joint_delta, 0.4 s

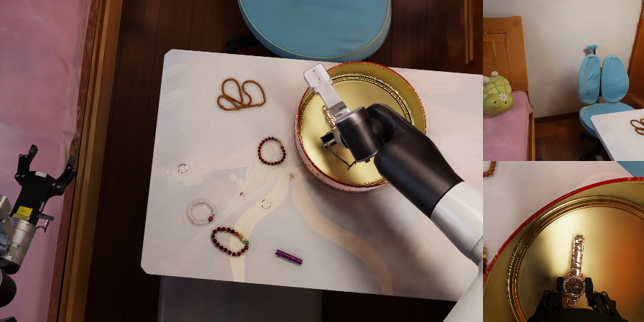R joints 88 34 -113 -78 109 52 -23, 511 -166 33, 24 2 -97, 56 -82 13, 29. L joints 37 21 -37 -123 -31 23 -29, 374 391 181, 94 -17 -28, -17 -99 3, 69. Camera 216 14 1303, 16 2 -99, 10 -100 0

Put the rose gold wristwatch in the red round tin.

R508493480504505488508471
